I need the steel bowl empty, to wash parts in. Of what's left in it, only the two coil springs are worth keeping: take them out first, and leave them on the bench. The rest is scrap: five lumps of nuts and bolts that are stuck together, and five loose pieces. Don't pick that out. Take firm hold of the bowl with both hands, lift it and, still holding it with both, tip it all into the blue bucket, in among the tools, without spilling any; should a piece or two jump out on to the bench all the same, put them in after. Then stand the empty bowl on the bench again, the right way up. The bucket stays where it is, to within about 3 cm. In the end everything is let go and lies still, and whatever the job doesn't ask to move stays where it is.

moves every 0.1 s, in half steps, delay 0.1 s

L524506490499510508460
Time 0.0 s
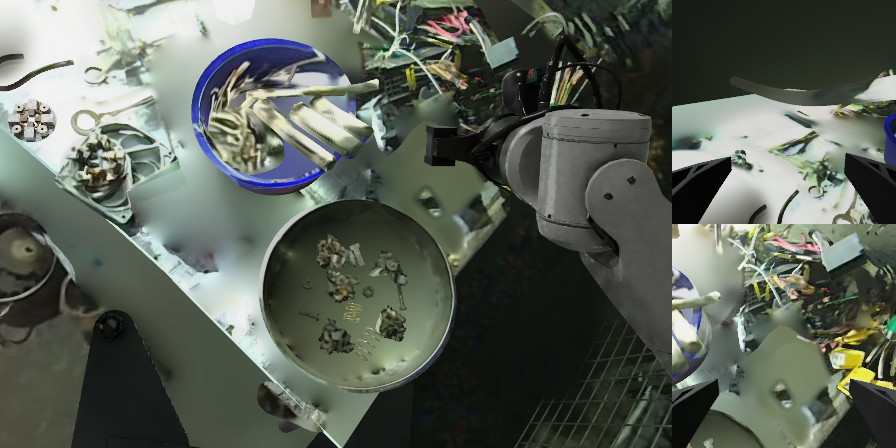C570 R562668332496584553600501505089e614638243 L412661350548526584586502450090e419683239

L548512482497520514460
L563516477496526520468
L568518476496528522487e446478464
L546512482497520514500e444476463
L545520478495520517500
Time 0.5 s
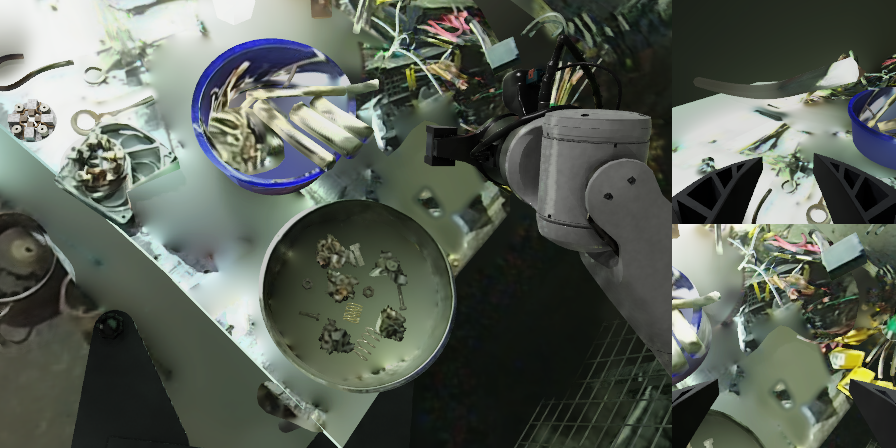C570 R562668332496584553600501505089e614638243 L425664345560535573574512434045e413680236

L557520476494526519500
L548512480497522516500
L546512482497520516500e452466485
L559514478497524518500e442458485
L545518478495520515500
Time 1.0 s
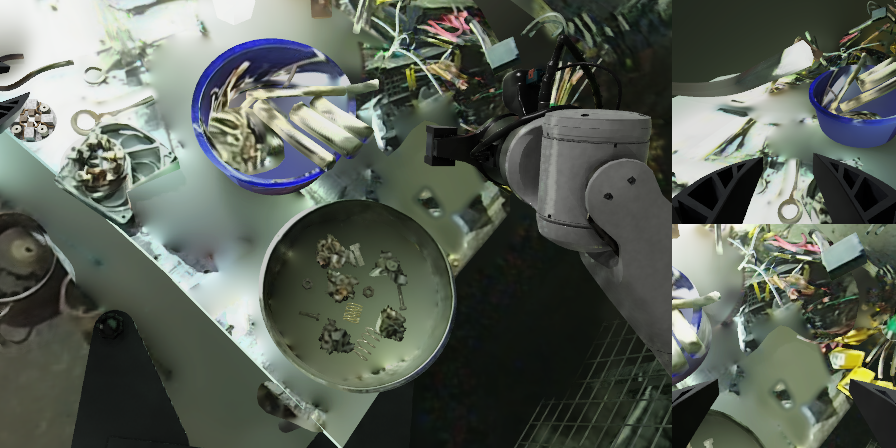C570 R562668332496584553600501505089e614638243 L439667340567545559557519420045e404675233

L544516480497520516500
L559516476496526520500
L548510482497522514500e460460509
L546508484499520514500e455452512
L553518477496524522500
